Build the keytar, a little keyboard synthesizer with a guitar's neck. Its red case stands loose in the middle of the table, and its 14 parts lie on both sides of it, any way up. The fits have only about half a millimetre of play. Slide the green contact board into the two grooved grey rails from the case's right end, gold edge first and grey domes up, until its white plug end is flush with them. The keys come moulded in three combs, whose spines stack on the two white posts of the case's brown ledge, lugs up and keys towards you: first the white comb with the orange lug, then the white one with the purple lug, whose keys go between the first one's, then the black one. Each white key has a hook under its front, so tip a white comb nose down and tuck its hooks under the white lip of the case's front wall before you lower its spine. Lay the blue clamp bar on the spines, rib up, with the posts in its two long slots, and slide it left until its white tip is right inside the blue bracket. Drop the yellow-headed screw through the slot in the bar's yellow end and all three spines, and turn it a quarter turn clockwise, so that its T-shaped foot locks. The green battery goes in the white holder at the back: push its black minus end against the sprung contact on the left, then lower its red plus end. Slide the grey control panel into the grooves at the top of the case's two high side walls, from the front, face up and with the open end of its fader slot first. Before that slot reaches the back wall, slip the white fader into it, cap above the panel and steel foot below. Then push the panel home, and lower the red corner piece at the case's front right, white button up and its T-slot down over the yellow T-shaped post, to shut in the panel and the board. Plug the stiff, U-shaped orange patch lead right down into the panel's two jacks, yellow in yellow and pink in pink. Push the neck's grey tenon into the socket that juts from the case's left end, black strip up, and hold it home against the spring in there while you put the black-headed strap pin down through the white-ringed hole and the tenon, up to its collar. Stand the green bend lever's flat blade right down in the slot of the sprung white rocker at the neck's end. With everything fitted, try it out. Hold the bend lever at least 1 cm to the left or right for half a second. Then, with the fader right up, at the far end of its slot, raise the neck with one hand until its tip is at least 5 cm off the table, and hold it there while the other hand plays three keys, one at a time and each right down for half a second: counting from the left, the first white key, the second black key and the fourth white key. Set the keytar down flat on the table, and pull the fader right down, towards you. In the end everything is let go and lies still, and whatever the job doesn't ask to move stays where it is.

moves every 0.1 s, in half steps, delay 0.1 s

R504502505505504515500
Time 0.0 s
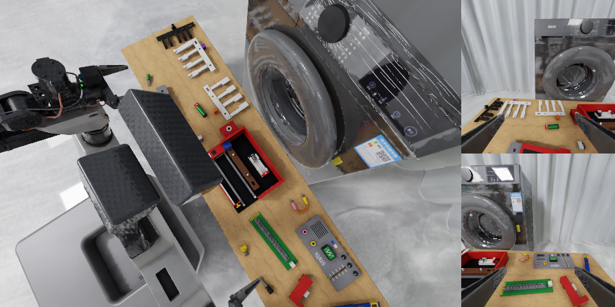C577 R525647199576542551556499417089 L433643337576539552557500418089

R510504511507510529500 L500504500
R512508515508510536500 L498504499
R515512514506512538500 L498504499
R513512516506512538495
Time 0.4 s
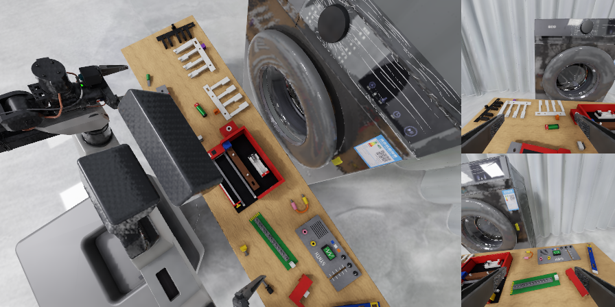C577 R526648201570551550550515415089 L433643337576539552557500418089

R515514517505514537495
R515516517505514537480
R518520512504518538483
R516522515504516538474
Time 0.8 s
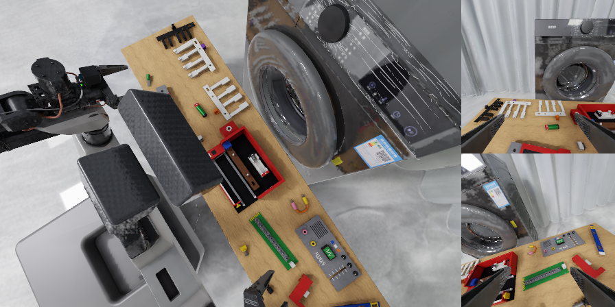C577 R529650205559565547534533412069 L433643337576539552557500418089

R516526515502516537482
R520528510500520536474
R517530514502520537482
R516532515500520536486
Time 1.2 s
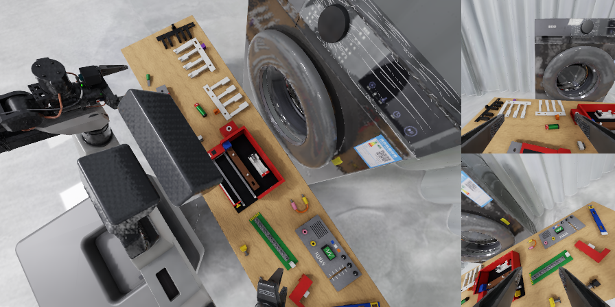C577 R532653208549575544517541411041 L433643337576539552557500418089

R516534515499520535495
R513536516499520535500
R515540514499520535500
R513542513499520535500
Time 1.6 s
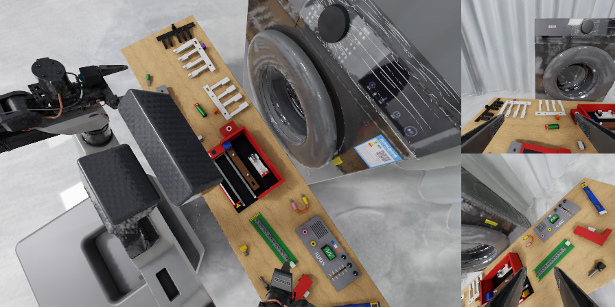C577 R536659212534585540492545411032 L433643337576540552557500418089

R514544512496524536500
R512546510494524534500
R510548511495522533500
R506552509495524533500
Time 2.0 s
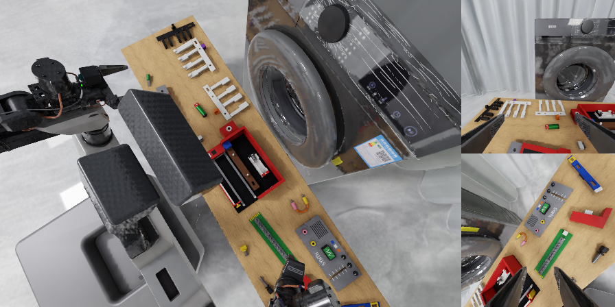C577 R538666215523591535470541413032 L433643337576540552557500418089

R506552509493524533500
R506554509491524532500
R505556508492524531500
R499558504491524532500
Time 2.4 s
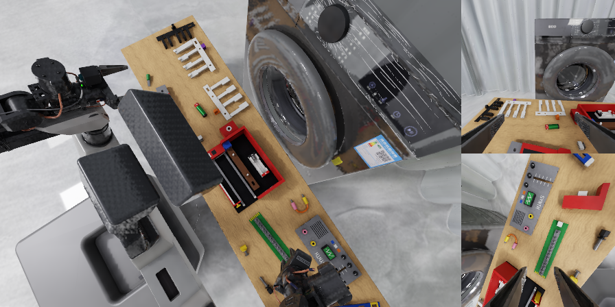C577 R540676217507596529446528421032 L433643337576540552557500418089

R499558504491526532500
R496560502490526529500
R494558498490522527500
R494540498492514519500
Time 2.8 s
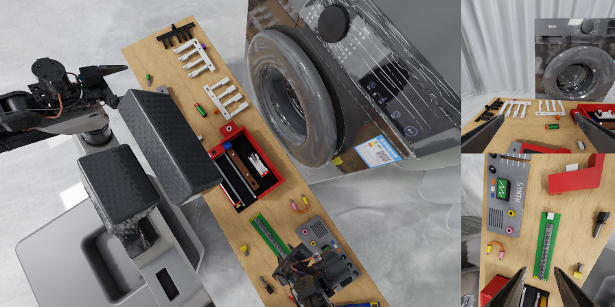C577 R540685219494597524431514429032 L433643337576540552557500418089

R497532501494510513500
R497528501496508509500
R497528501497506508500
R497524501497506505500
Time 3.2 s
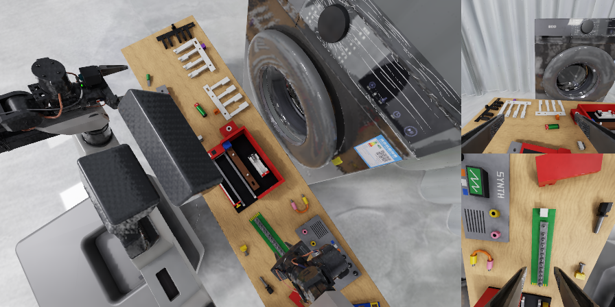C577 R539692219487597522425505434032 L433643337576540552557500418089

R497520501497504505500
R497518501497504505500
R497518501497504505500
R499518502498504503500
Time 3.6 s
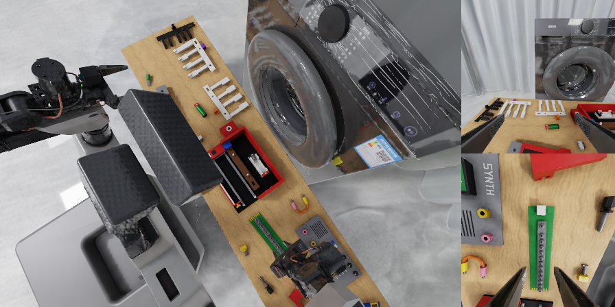C577 R538695219485597521423502436032 L433643337576540552557500418089

R500514500
R498508499
R498502499
hold
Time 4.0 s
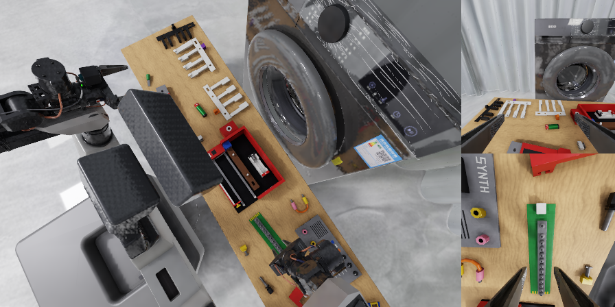C577 R538697220484597521422501437032 L433643337576540552557500418089

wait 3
R496516499
R490528501499502502500
R484532502
R486528500497500501500
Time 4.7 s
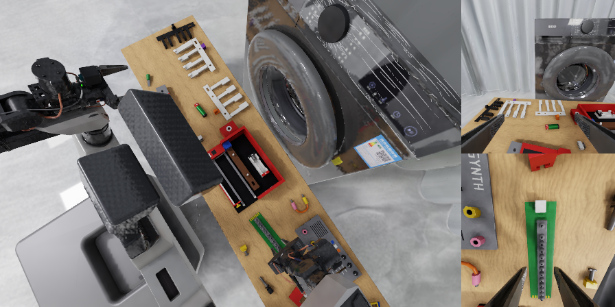C577 R538700220485597521422501438032 L433643337576540552557500418089

R490520501
R492516502
R496514502
R496516502
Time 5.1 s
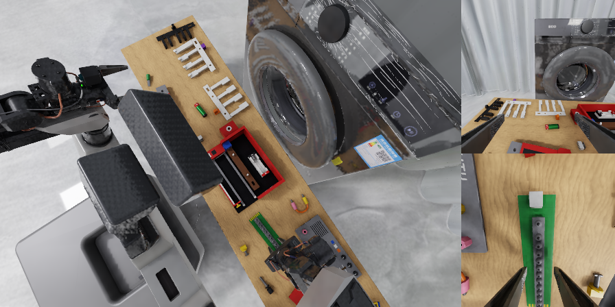C577 R536704221485597520422501438032 L433643337576540552557500418089

R494514501
R494514501
R496512502
R497508501499500502495
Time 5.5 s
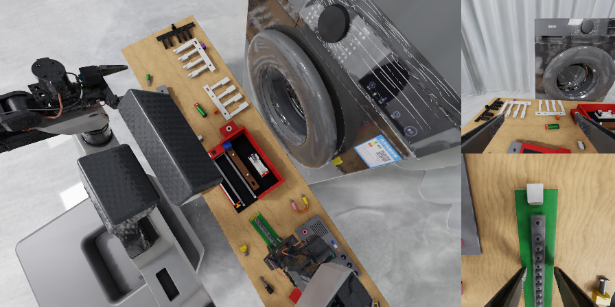C577 R536706221485597520422501438032 L433643337576540552557500418089

R498504499499500502495
hold
hold
hold
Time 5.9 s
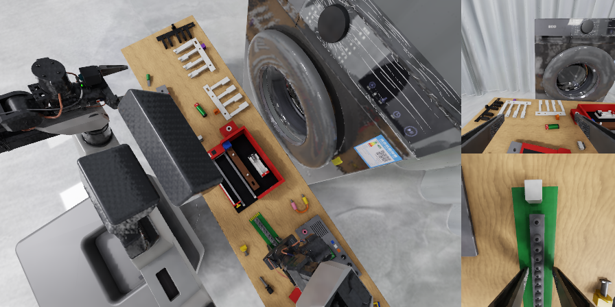C577 R536707221485597520422500438028 L433643337576540552557500418089

hold
R500500500500500500478
R500500500500500500478
R500500500500500500489
R498500499500500500493
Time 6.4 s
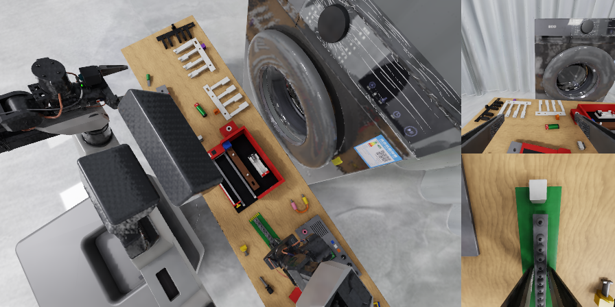C577 R536707221485597520422501438013 L433643337576540552557500418089

R498500499500500500493
R500500500500500500493
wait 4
R498470506 L514500500491504503500
R498442513500504500490 L528500497481508507500
R504420524 L538498496475512510500
R511444524506500494490 L524498499484506506500
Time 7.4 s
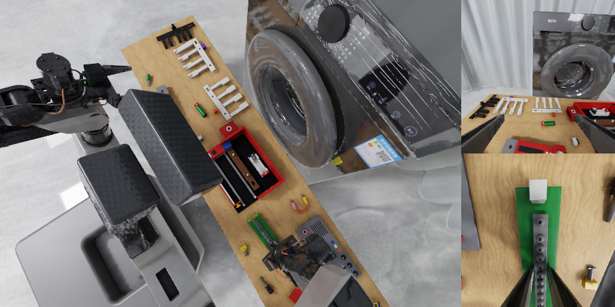C577 R534699222483597518420497440013 L437644337576548545554494416089

R505456537505504496490 L537502495480510509489
R496456550503508499490 L551504495473512511489
R499466542 L565512495465514518460
R502482523 L569520493464514519460
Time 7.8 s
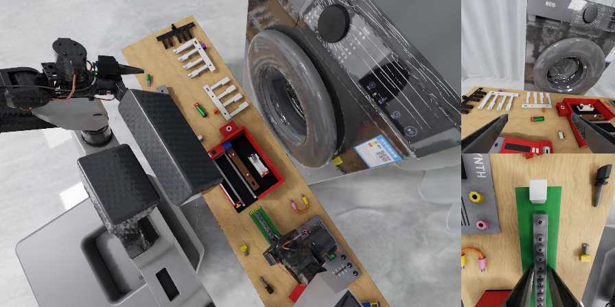C577 R534691229485597521418500442013 L445644336575559530549482414067

R501496506 L571530487465514520460
R501498503 L570536484468514520460
L548528486479510515464
L543532485480508513481
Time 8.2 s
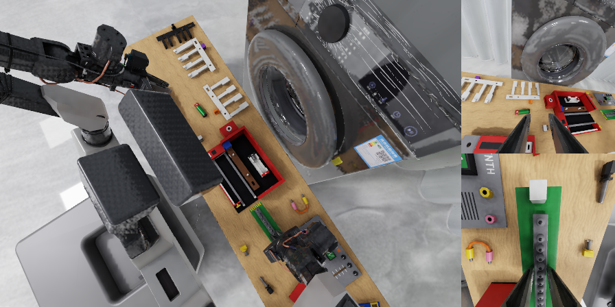C577 R534691229485597521418500442013 L457650333568572510545470416001

L550536478477510514500
L548538481479508515500
L544542476480508516500
L546548473479508517500
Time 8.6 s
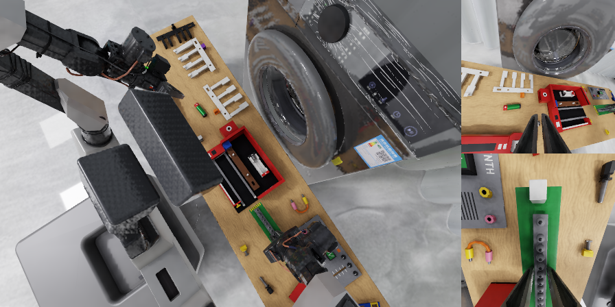C577 R534691229485597521418500442013 L465656330563578498544463418000

L546550470479510517500
L541554467480510516500
L538558463480508516500
L536562459481508518500
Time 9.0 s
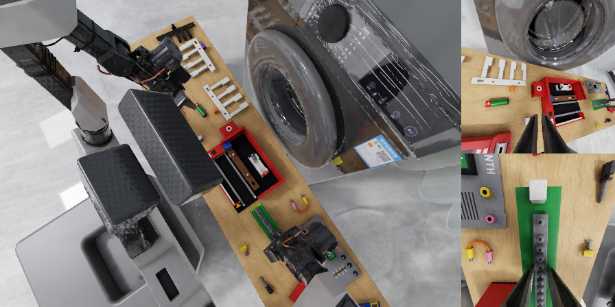C577 R534691229485597521418500442013 L474667324553583482544455422000

L523540472487506513500
L520542470490506512500
L521548464487506513500
L521560457485508516500
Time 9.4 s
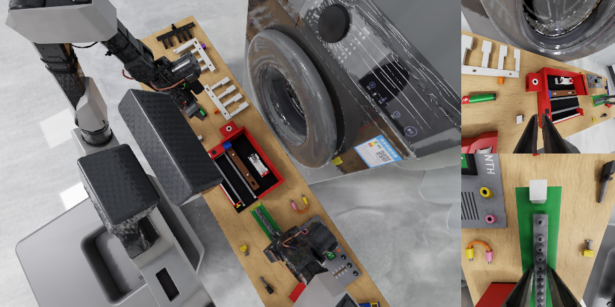C577 R534691229485597521418500442013 L478674319545585474546453424000

L516546468488504514500
L513538473491504511500
L510532473492504509500
L506532476493504507500
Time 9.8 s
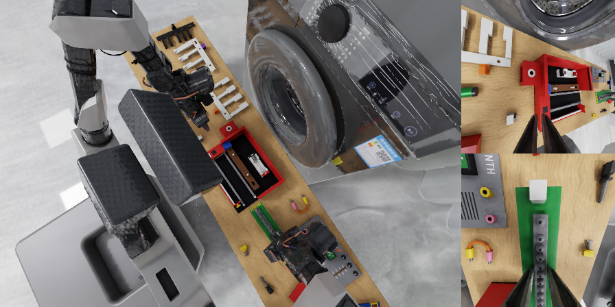C577 R534691229485597521418500442013 L480683312536587465548451427000

L505526477494504506500
L505522482497502505500
L505516484495502504500
L506514487
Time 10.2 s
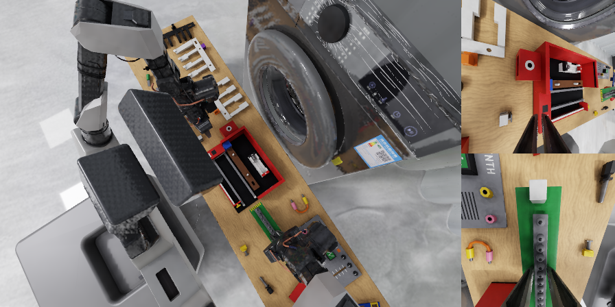C577 R534691229485597521418500442013 L481687309532587462549451428000

L507514490498502503500
L505512489
L506512487498502503500
L502510489
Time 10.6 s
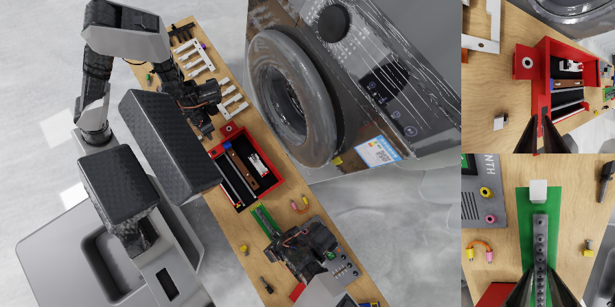C577 R534691230485597521418500442013 L482690307530587460549450428000

L502506494
hold
hold
hold
hold
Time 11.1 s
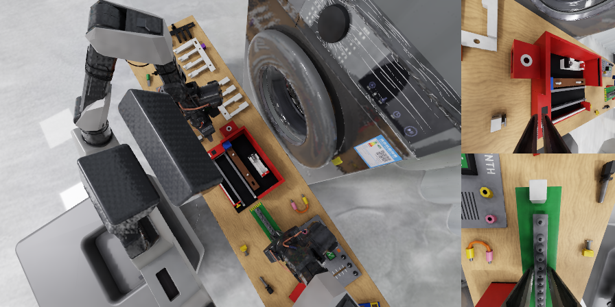C577 R534691230485597521418500442013 L482691307529587460549451428000

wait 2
R498516499
R497530498
R494536494499502502490
R493534493
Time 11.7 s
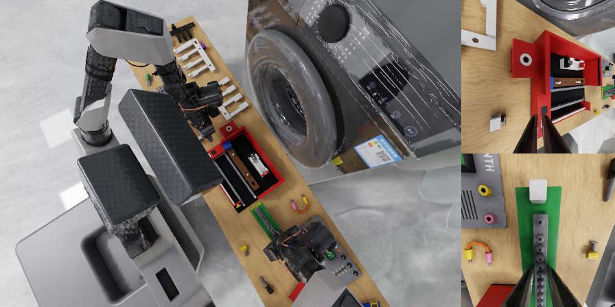C577 R534694230486597522418501442013 L482691306529587460549450428000

R496528495
R498522496
R498520496
R498518496
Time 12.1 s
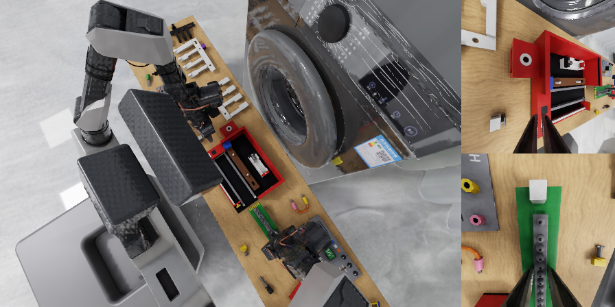C577 R534698230486597522418501443013 L482691306529587460549450428000

R498518496
R498518496
R498514496
R499508494
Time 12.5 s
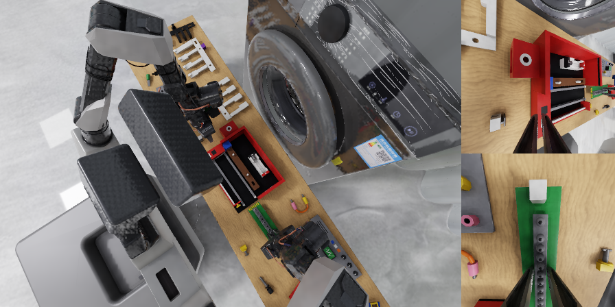C577 R534701229485597522418500443013 L482691306529587460549450428000

R499504497
hold
hold
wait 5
R499504502501502498490 L498514499
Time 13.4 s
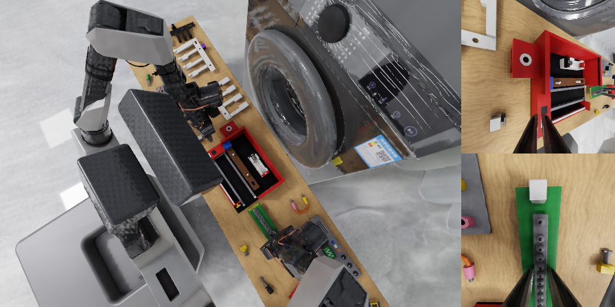C577 R534702229485597521418500443013 L482691306529587460549450428000

R498508503 L497530498
R496510502 L495540497499502502500
R495512504 L491544496
R494512506 L494542498
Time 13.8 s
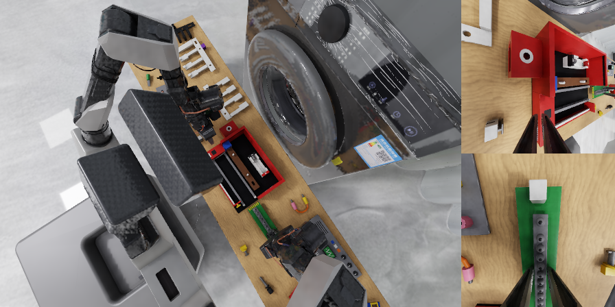C577 R534703230486596523417501444013 L482696305529586459548450428000

R494512506 L491542499499502502500
R495506508 L495532497
R497502508 L496524495
R496500509 L501514496
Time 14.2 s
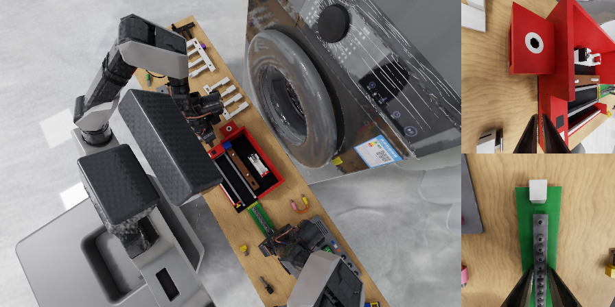C577 R533705231486596522417501444013 L482703305529586459548450428000

R496500509 L502510497
R495500508 L503506499
R497500508
R497500508
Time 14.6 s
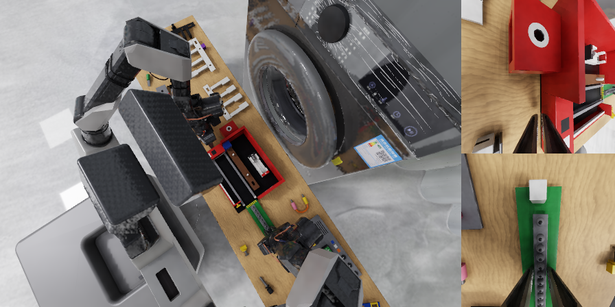C577 R532705232486596522417501444013 L482704304528587458548450428000

R497498508
R497498508
R497500508
R497500508
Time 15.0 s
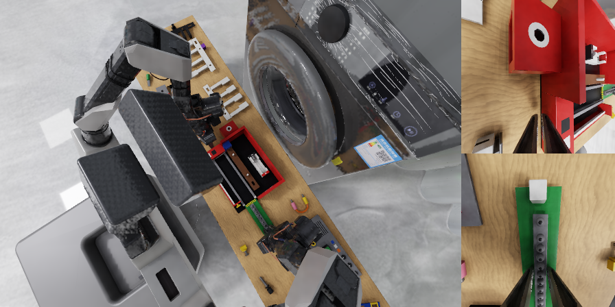C577 R531705233486596522417500444013 L482704304528587459548450428000

R495500508
R495500511
R494500513
R492498516
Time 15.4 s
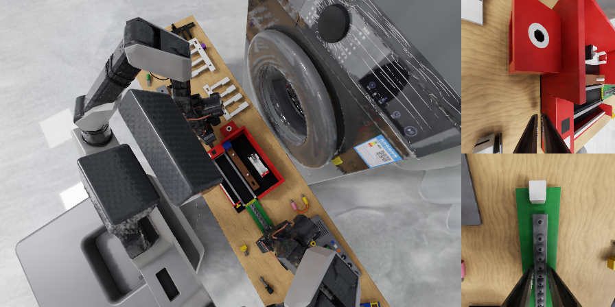C577 R531705233487597521417500445013 L482704304528587459548450428000

R490498520
R493498510
R497500505
R498500503
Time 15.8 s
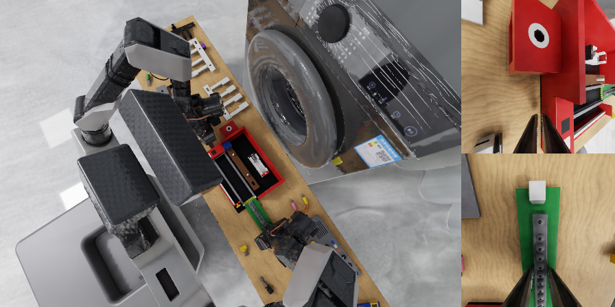C577 R530705235486597522417501444013 L482704304528587459548450428000

R498500503
R498498503
R499498504
R498500503
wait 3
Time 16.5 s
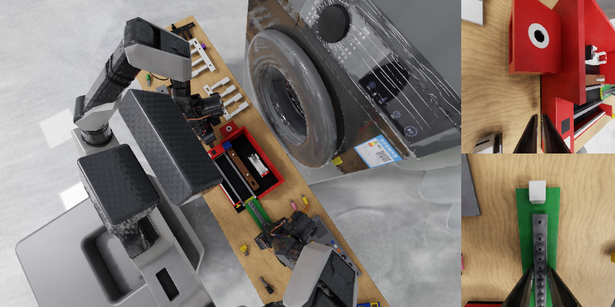C577 R530705235486597522417501444013 L482704304528587459548450428000

hold
R493498510
R487498520
R482498527499500497490
R482500527
R481500526
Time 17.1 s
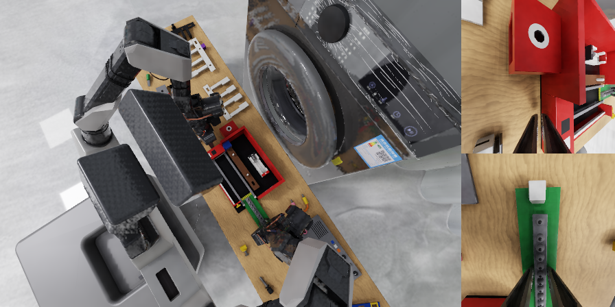C577 R527705239487597521417501444013 L482704304528587459548450428000

R481500526
R482500527
R482500527
R482500527
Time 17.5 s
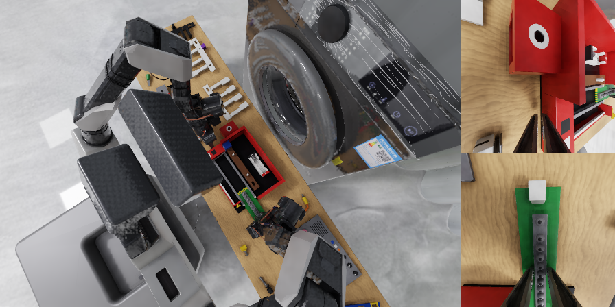C577 R524705244487597522417501444013 L482704304528587459548450428000

R482500527498500499490
R485500523
R487500520
R490502515
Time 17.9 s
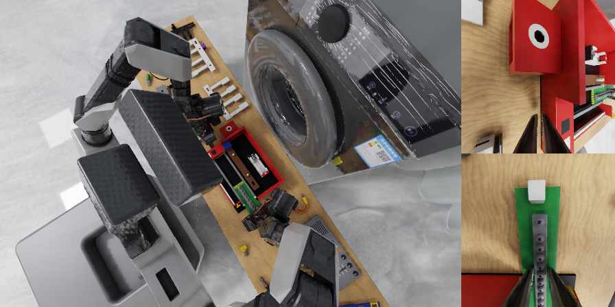C577 R520704249487597521417501444013 L482704304528587459548450428000

R495502508
R496502507499500497490
R495500508
R492500512
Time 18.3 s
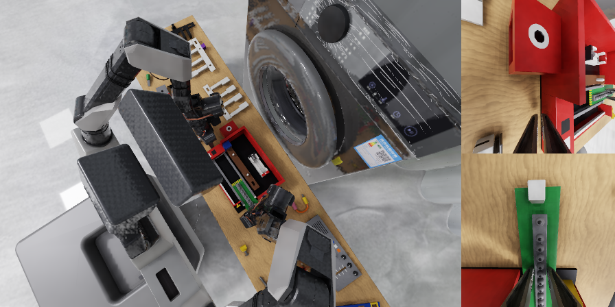C577 R519704251488597521417502444013 L482704304528587459548450428000

R491500513
R496502507
hold
hold
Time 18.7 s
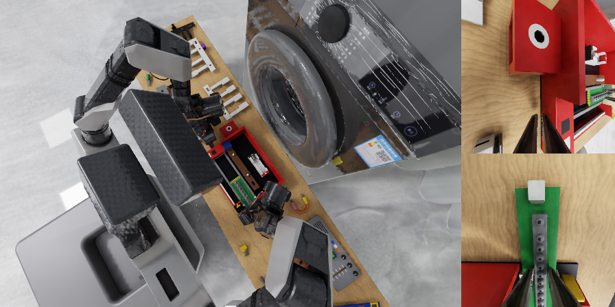C577 R517704253488597522417502444013 L482704304528587459548450428000

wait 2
R493500510
R486500522
R479500532
R479500532
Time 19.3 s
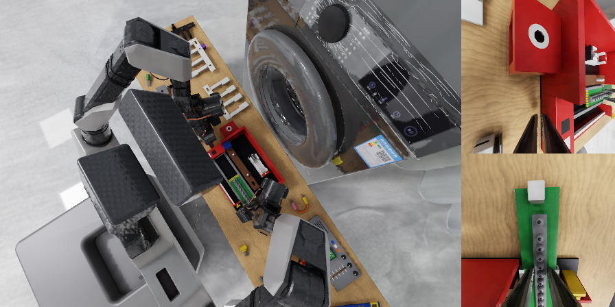C577 R516704256488597521417502445013 L482704304528587459548450428000

R480500530
R480502530
R480502530
R480500530
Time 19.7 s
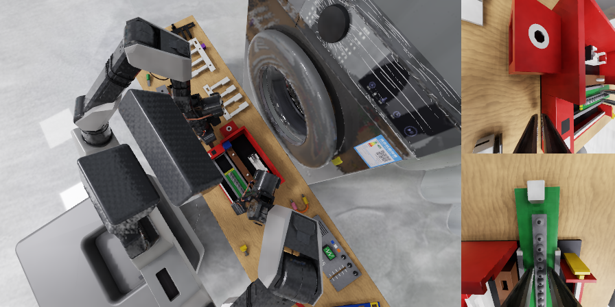C577 R512704262488597521417502445013 L482704304528587459548450428000

R480500530
R480500530
R488500518
R489502517502500501490
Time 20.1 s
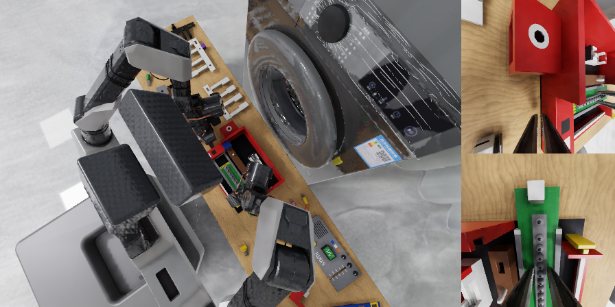C577 R508704267488597521417502444013 L482704304528587459548450428000

R489502517
R488500518
R492500512
R495500508
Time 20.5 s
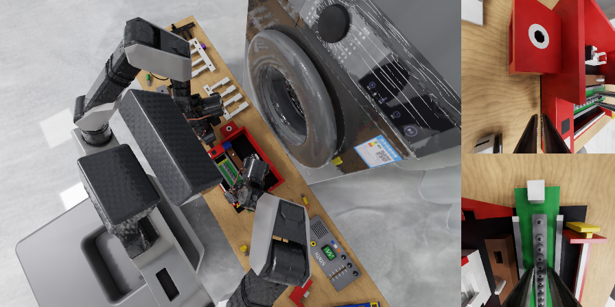C577 R506704270488597522417502445013 L482704304528587459548450428000

R493500510
R492500512
R491500513
R492500512
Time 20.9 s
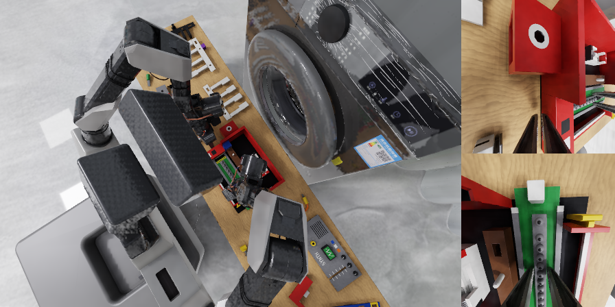C577 R504704272488597522417502445013 L482704304528587459548450428000

R496500507
hold
hold
hold
